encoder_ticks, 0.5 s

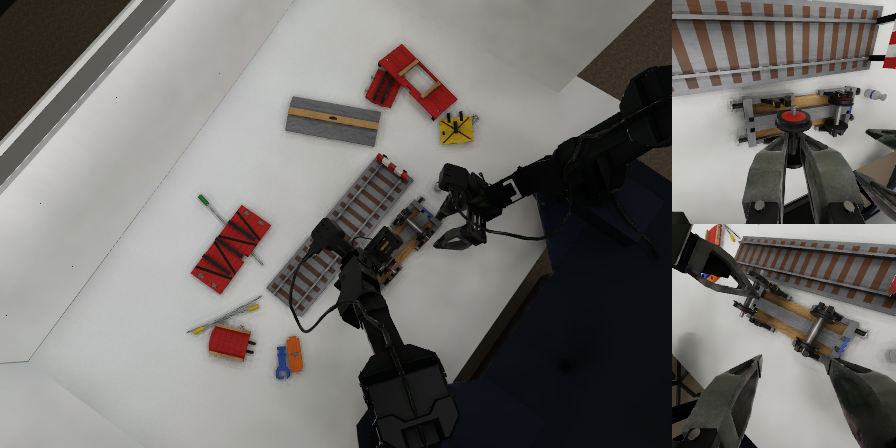R joints 48 -4 74 -15 -21 48, 159 -69 92, 34 56 -75, 39 -81 -43, 69. L joints -36 10 44 -38 32 2, 223 51 82, -5 -37 -93, -9 -92 37, 8. Camera 177 251 1280, 13 -17 -98, -80 -60 0
2599,2004,2892,1874,1807,2599,69,1642,2160,2543,1613,2407,2067,8

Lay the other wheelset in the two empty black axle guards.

2599,2004,2892,1874,1807,2599,69,1640,2159,2550,1610,2402,2077,0
